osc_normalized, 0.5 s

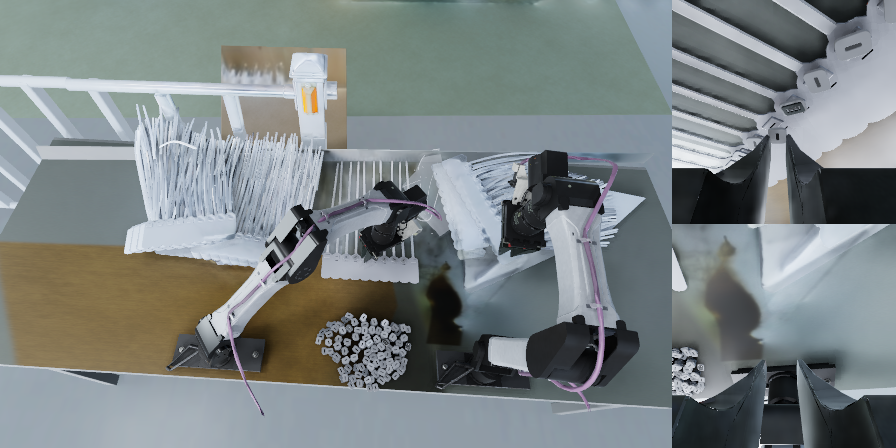R 220 -327 209, 24 -2 -97, -8 -100 0, 23. L 270 -35 23, -1 2 -100, -84 -54 0, 11. Camera -173 29 969, 49 2 -87, 6 -100 1

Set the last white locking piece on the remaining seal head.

[0.000, 0.000, 0.000, 0.000, 0.000, 0.000, 0.48, 0.006, 0.002, -0.004, 0.000, 0.000, 0.000, 1.00]
